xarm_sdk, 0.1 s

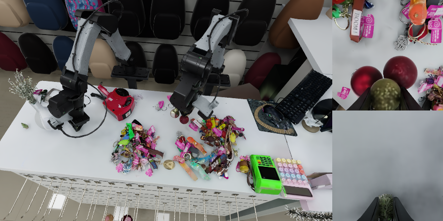R 394 -394 23, 27 -24 -93, -64 -77 1, 14. L 342 72 148, -1 1 -100, 88 -47 -2, 28. Camera 766 3 748, -57 -1 -82, -8 100 4
right.set_servo_cartesian([393.8, -393.8, 22.7, 179.4, -20.9, -39.5])
right.set_gripper_position(124)
left.set_servo_cartesian([342.3, 72.0, 148.0, -179.1, -0.1, 61.6])
left.set_gripper_position(242)

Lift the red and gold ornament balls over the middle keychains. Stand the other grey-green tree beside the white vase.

right.set_servo_cartesian([393.7, -393.5, 22.4, 179.5, -20.8, -39.5])
right.set_gripper_position(332)
left.set_gripper_position(151)
